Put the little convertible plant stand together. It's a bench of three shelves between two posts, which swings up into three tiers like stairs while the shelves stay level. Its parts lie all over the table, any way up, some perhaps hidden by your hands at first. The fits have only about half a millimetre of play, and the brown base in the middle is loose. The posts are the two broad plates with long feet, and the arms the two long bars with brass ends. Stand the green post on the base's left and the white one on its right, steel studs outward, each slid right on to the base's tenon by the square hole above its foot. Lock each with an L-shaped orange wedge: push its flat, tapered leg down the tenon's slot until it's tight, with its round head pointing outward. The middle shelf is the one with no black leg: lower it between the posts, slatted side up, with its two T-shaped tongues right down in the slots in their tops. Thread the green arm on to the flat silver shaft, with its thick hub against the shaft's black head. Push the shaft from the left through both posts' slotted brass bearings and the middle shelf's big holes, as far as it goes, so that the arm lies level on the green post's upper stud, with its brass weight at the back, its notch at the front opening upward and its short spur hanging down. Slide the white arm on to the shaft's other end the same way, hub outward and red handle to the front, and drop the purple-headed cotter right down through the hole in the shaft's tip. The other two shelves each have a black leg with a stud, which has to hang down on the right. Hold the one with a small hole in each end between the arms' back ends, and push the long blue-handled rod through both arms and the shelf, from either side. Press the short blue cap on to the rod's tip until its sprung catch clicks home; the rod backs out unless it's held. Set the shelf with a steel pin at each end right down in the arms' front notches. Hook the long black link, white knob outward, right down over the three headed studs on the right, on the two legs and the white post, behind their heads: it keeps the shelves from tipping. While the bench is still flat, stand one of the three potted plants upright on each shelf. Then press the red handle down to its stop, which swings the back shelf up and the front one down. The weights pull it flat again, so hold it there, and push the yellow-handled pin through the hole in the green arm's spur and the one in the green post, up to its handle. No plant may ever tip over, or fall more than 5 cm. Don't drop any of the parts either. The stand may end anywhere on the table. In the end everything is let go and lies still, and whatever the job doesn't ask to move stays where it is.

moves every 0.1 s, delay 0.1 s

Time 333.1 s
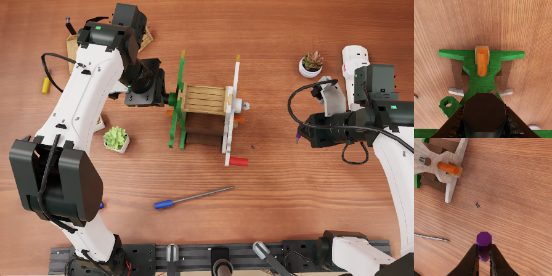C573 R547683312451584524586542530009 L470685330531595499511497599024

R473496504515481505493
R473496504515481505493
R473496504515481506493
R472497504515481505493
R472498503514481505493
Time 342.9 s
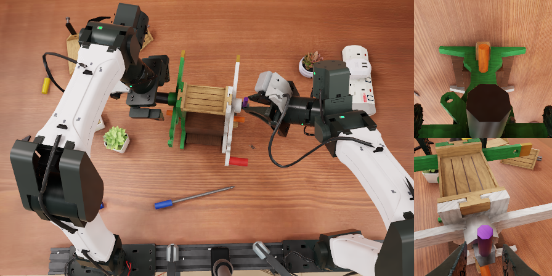C573 R518679326419549531536500593026 L470684330532595500512496599089

R514476497506500500500 L488493507498501502500
R524471489506501501500 L482491510499506502500
R528465485509500502500 L477493514501510503500
R528464482510500502500 L474496514502513504500
R525469476509501502500 L475505515502515505500
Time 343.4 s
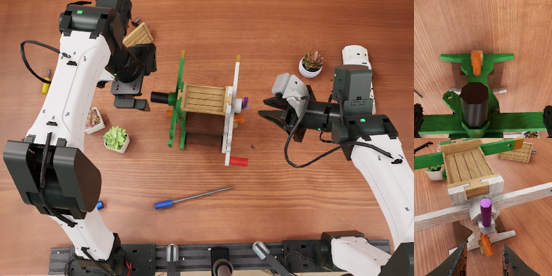C573 R529673319420550534541504591026 L461676334527596501518494598089

R522474471508502503500 L476513515503517505500
R521479467507502503500 L477519515502518506500
R512489475505500503500 L485518510500513504500
R511492475505501503500 L484518511501514504500
R513491470503503503500 L480519514501516505500
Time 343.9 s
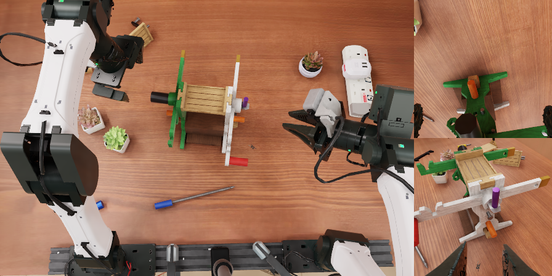C573 R537667311421546540547502588026 L453678339522598501533491594089

R514489468504504503500 L478521515501516505500
R509488475507502502500 L473525517502519506500
R506491480506501502500 L470527519503521507500
R502495487505500502500 L478521516502517505500
R500496493506499501500 L476522515502519506500
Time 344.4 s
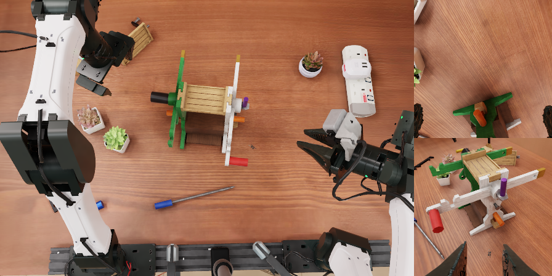C573 R542663301423544546553504585026 L442684345515599503551490585089

R498498496504498501500 L474524518503521507500
R498501496502498501500 L467527522504524508500
R498501496 L464530522503525508500
R498501497 L464530522503526508500
R499501498 L465529522503526509500
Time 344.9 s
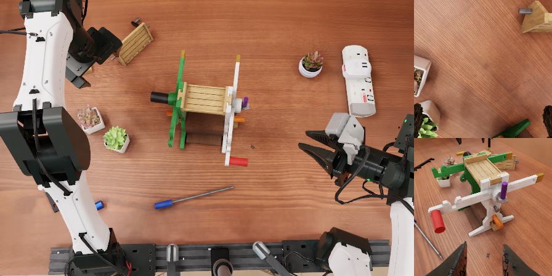C573 R542662300422542547552502585026 L429690353507599508571489569089

R499501498 L466529522504526509500
L466529522504527509500
L477524513501520506500
L477525513500520506500
L476527517502521506500
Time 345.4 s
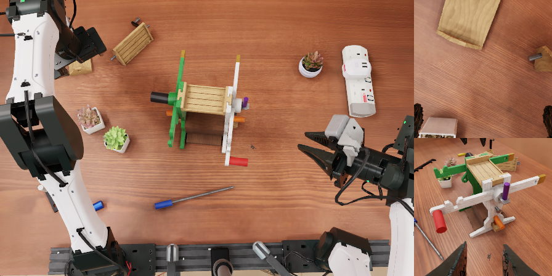C573 R542662300422541546552501586026 L416696362499599516589494545089

L480525515501517504500
L480533512499516504500
L481537516501516504500
L482540517501516504500
L487544508498513503500
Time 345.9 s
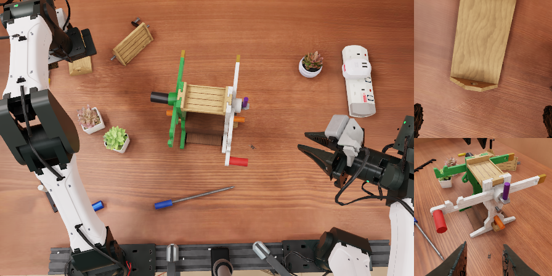C573 R542662300422541546552501586026 L407703368496597522595498530089

L492544502496510501500
L497540498495508500500
L503530495495505499500
L505521494496504499500
L507514495497503498500
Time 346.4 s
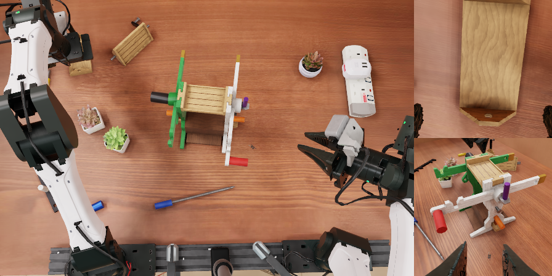C573 R542662300422541546552501586026 L404708371494597524598500522089

L508511496498502498500
L508507497499502498500
L509505498
L510502498
L510499499500502498500
L510499499
L509499500
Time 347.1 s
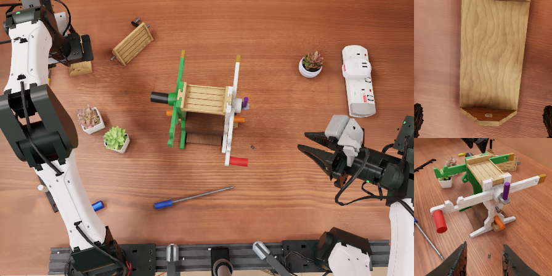C573 R542662300422541546552501586026 L404709370495597523598501521089

L508499500
L508499500
L508498500
L508498500
L507499499
L506499499
L506499499
L505500500
L504502500
L503502500
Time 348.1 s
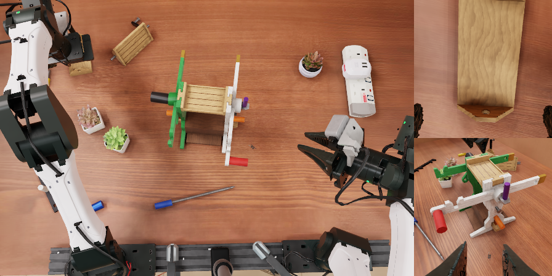C573 R542662300422541546552501586026 L405708370496597523598500520089

hold
hold
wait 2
L500503501
L500506502501501500500
L500509502
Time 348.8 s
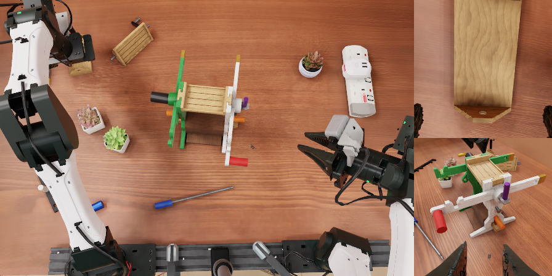C573 R542662300422541546552501586026 L406709371496597524598499520089

L500510501
L500510501
L500511501
L500514500
L500516500
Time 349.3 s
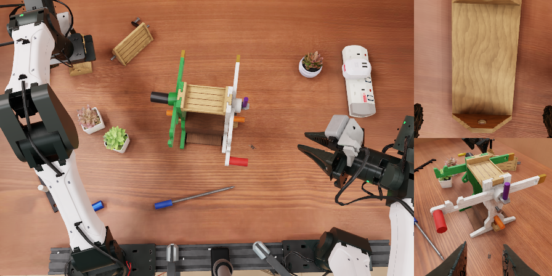C573 R542662300422541546552501586026 L405710372496596526598499519089

L500519500
L500520499
L500522499
L501525499497500499500
L501528499497500499500
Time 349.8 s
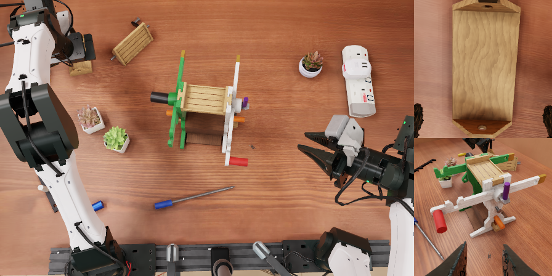C573 R542662300422541546552501586026 L405710374495596529598499519089

L501530497495500499500
L501530497495500499500
L500531498495500499500
L500531497494500499500
L501530495494500499500
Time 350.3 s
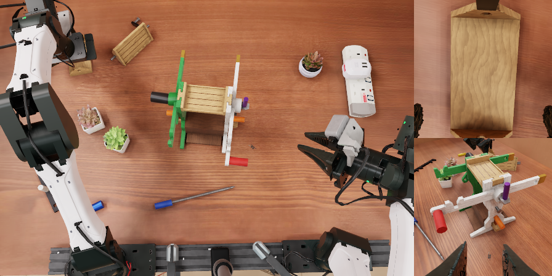C573 R542662300422541546552501586026 L405712374495595530598499519089

L501527496495500499500
L501524496495500499500
L500524495495499499500
L500524495495499499500
L500521495495500499500
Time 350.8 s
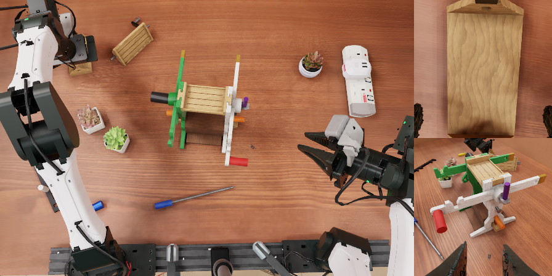C573 R542662300422541546552501586026 L405715374495596528598499519089

L500514497497500499500
L500505499
hold
L499498500
L499498500
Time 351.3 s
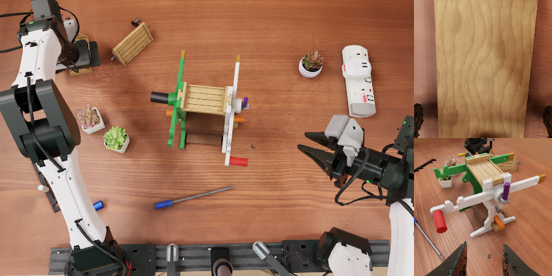C573 R542662300422542546552501586026 L406719373496597525598499519089

L499498500
L499498500
L499498500
L499498500
L499498500
L499498500
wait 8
L500498501500500501460
L500498501500500501460
L500498501500500501460
L499498501500499501460
L499498501500499501460
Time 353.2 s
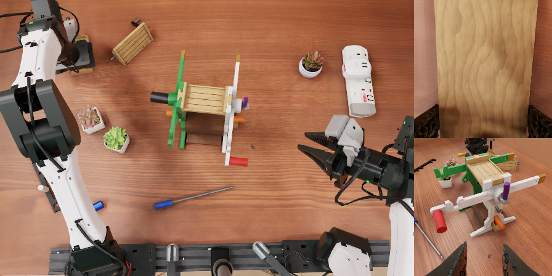C573 R542662300422542546552501586026 L406719373496597525598499519061

L499498501500500501460
hold
L500498502
L500498502
L500499502
L499499502
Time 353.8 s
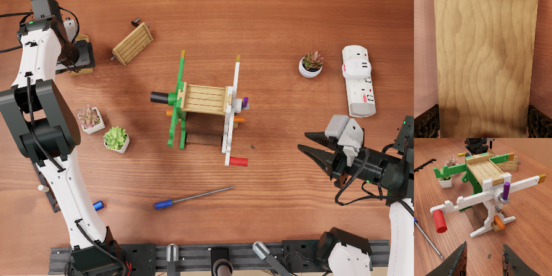C573 R542662300422542546552501586026 L406719372496597524598499519061

L499499502
L499489502
L499479502
L498471503
L498467504503500500490
L498475505504500500490
L498482505504500501490
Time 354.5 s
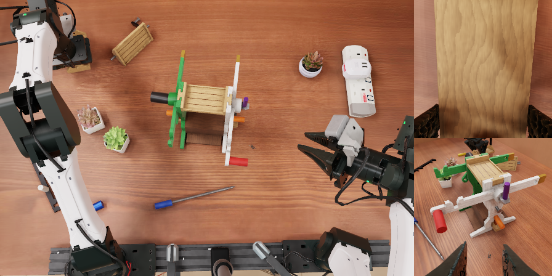C573 R542662300422542546552501586026 L406712372497597523598499519061

L498487503503500500490
L499487503503500500490
L499487503503500500490
L499488503503500500490
L498489503503500500490
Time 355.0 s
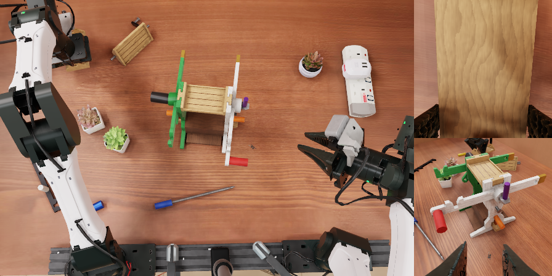C573 R542662300422542546552501586026 L406712372497597523598499519061

L498489502
L499490502
L500493502
L500497501
hold
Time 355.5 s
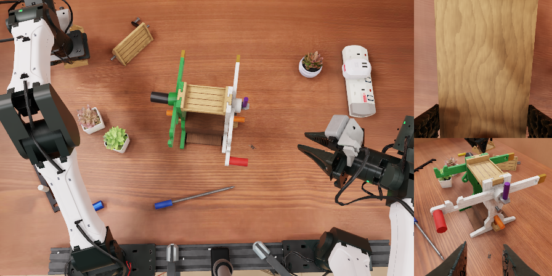C573 R542662300422542546552501586026 L406709373496597525598499519061

L500502500
hold
hold
hold
L501502500
L501502500
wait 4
L500502499
hold
L500502499
R500500500500500500540 L504504498
R500500500500500500540 L508506497498501500490
R500500500500500500535 L509498494498502500490
R500500500500500500518 L510488493499503501490
